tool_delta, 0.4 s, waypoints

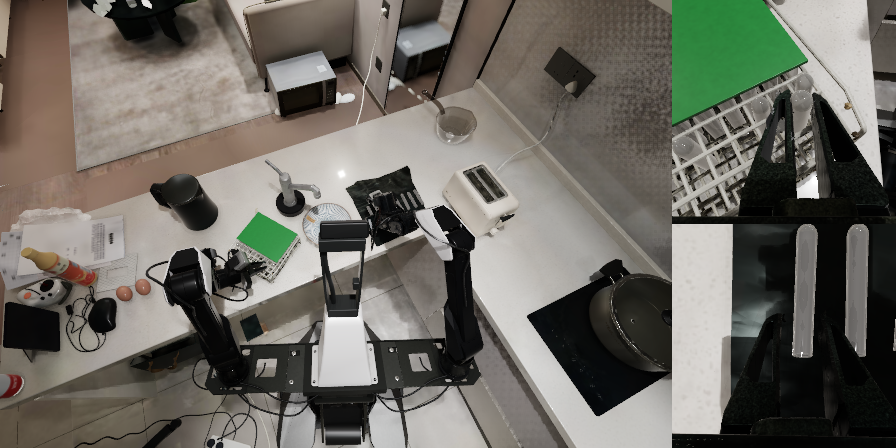R 145 1024 553, -21 82 53, 93 0 38, 20. L -230 952 341, 80 41 44, 48 0 -88, 10. Camera 1042, 0 89 46, 100 0 0

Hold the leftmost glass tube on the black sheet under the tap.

R500500500500500500480 L500500500500500500519
